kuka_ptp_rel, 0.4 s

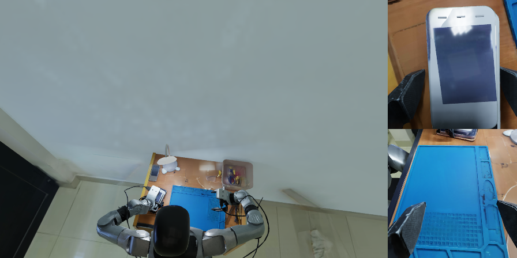R joints -37 -74 68 20 52 -31 60, 230 -169 99, 7 82 -57, 100 -9 -1, 81. L joints -37 68 -61 -18 -86 34 29, 257 142 16, 45 -21 -87, -41 -91 0, 81. Camera -104 -45 1241, 57 -2 -82, -1 -100 2

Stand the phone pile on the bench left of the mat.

R: GRIP(82.2)
L: PTP_REL {A1 -3.37, A2 10.93, A3 4.90, A4 -12.33, A5 -13.04, A6 3.70, A7 5.28}
L: GRIP(82.2)
